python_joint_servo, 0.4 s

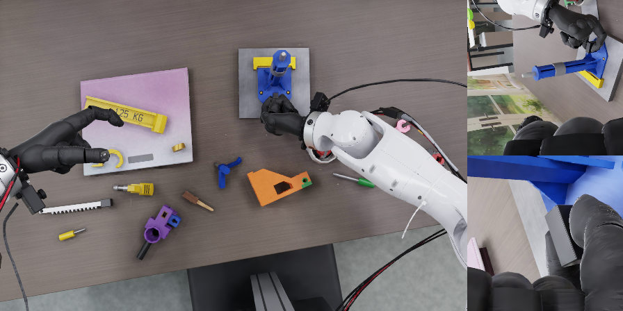R joints -39 -57 3 -66 -119 -9 -22, 547 -76 42, 49 -8 -87, -15 -99 1, 10, tips 17 -131 190, 17 -155 186, -3 -123 118, 10 -123 107, 23 -120 99. L joints 34 -16 -35 -87 -51 11 -54, 450 239 387, -28 -96 -6, 66 -15 -74, 74, tips -50 97 200, -41 187 201, -27 122 116, -12 121 111, 6 120 104. Camera 347 50 1167, 8 -1 -100, -16 -99 0
right.servo_j([-0.683, -0.999, 0.057, -1.160, -2.075, -0.154, -0.391])
right.gripper.move(0.010)
right.move_thumb(0.017, -0.131, 0.190)
right.move_index(0.017, -0.155, 0.186)
right.move_middle(-0.003, -0.123, 0.118)
right.move_ring(0.010, -0.123, 0.107)
right.move_little(0.023, -0.120, 0.099)
left.servo_j([0.590, -0.282, -0.608, -1.527, -0.883, 0.185, -0.947])
left.gripper.move(0.074)
left.move_thumb(-0.050, 0.097, 0.200)
left.move_index(-0.041, 0.187, 0.201)
left.move_middle(-0.027, 0.122, 0.116)
left.move_ring(-0.012, 0.121, 0.111)
left.move_little(0.006, 0.120, 0.104)

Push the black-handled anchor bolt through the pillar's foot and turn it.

right.servo_j([-0.706, -0.992, 0.055, -1.159, -2.098, -0.080, -0.382])
right.gripper.move(0.000)
left.gripper.move(0.075)
left.move_index(-0.041, 0.186, 0.201)
